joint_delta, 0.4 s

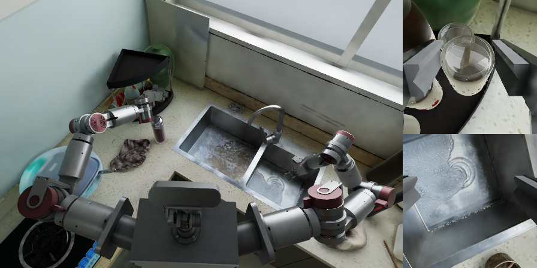R joints 136 -27 -87 -122 84 130 11, 318 -472 123, 30 0 -95, 63 -75 20, 83. L joints -11 79 55 -50 -84 26 -76, 774 219 121, 75 -6 -66, -8 -100 0, 46. Camera -192 -30 1200, 54 0 -84, 4 -100 2

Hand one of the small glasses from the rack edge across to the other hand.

R501504501506500499494500 L474459432407537502439488
